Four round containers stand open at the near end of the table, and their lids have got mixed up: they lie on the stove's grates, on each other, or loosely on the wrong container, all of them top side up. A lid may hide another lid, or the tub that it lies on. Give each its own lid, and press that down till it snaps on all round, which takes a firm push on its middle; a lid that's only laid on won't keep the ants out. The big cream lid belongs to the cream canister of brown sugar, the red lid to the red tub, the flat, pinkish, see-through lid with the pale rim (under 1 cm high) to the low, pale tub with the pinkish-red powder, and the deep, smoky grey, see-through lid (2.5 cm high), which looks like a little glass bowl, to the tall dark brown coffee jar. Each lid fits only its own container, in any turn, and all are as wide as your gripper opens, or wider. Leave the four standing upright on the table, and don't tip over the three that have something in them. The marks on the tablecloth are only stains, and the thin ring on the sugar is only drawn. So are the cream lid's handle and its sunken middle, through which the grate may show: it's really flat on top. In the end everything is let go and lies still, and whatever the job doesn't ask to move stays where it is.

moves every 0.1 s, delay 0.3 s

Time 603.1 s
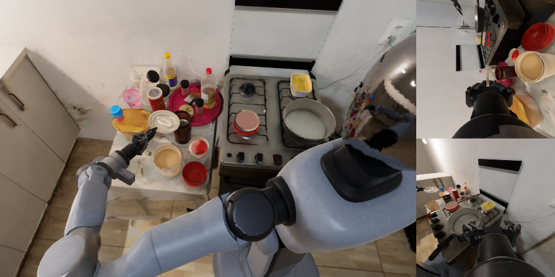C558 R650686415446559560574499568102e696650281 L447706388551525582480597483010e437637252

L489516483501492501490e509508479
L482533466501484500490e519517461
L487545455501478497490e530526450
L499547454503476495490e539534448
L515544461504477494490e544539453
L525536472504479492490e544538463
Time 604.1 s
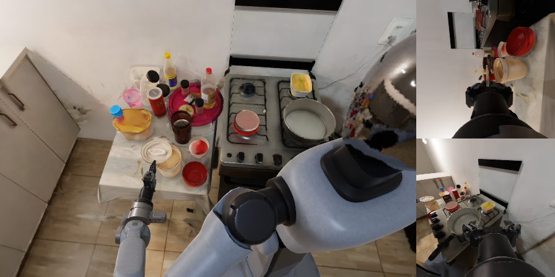C558 R650686415446559560574499568102e696650281 L446733362503516599498599484010e459656224

hold
hold
L500502499
L500502499
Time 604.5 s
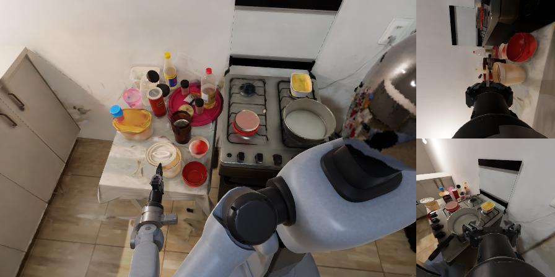C558 R650686415446559560574499568102e696650281 L448733363501514599500599486010e463661222

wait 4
L503505503502500501490
L507509507503500501490
L507511508504500501490
L506510508504500502490
L503512505
L501511502
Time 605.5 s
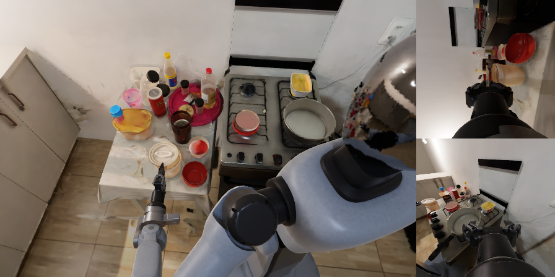C558 R650686415446559560574499568102e696650281 L451737365501511599498599489010e464665224

L499509501
L499507501
L500506501
L500503500
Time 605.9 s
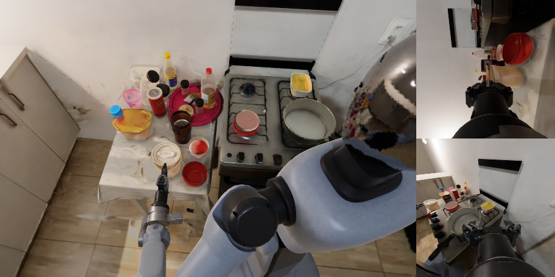C558 R650686415446559560574499568102e696650281 L452741366501510600497599490010e465670225

L500500498
L500499496
L500499496
L499499496
